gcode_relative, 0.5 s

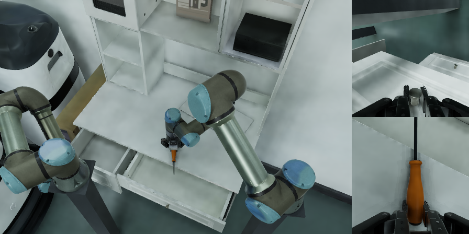R 310 39 16, 0 0 -100, -11 99 0, 24. L 176 522 -139, 23 -63 -74, 27 77 -57, 20. Camera -522 -57 1482, 58 6 -81, 10 -99 0

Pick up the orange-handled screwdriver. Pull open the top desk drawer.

T1 G91 G1 X-0.8 Y0.1 Z30.5 A0.6 B0.0 C0.0 S0.0
T2 G91 G1 X-3.8 Y1.0 Z-1.0 A-0.1 B0.1 C0.0 S0.0
